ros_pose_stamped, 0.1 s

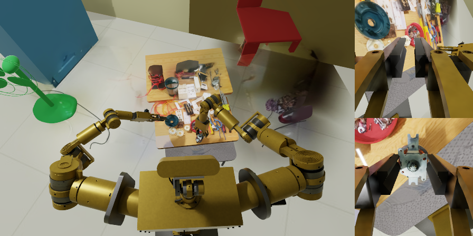R 452 -133 73, -1 -1 -100, -66 -75 1, 36. L 518 119 223, 24 -72 -65, -17 -69 71, 12. Camera -156 23 1404, 50 0 -87, -4 -100 -2
right_pose: {position: {x: 0.4519, y: -0.1331, z: 0.0733}, orientation: {x: 0.937, y: -0.350, z: -0.003, w: 0.004}}
right_gripper: {position: 0.0356}
left_pose: {position: {x: 0.5180, y: 0.1186, z: 0.2227}, orientation: {x: 0.907, y: -0.028, z: 0.146, w: 0.393}}
left_gripper: {position: 0.0116}

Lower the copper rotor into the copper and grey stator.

right_pose: {position: {x: 0.4514, y: -0.1323, z: 0.0714}, orientation: {x: 0.937, y: -0.348, z: -0.005, w: 0.004}}
right_gripper: {position: 0.0252}
left_pose: {position: {x: 0.5168, y: 0.1184, z: 0.2207}, orientation: {x: 0.908, y: -0.029, z: 0.147, w: 0.392}}
left_gripper: {position: 0.0132}
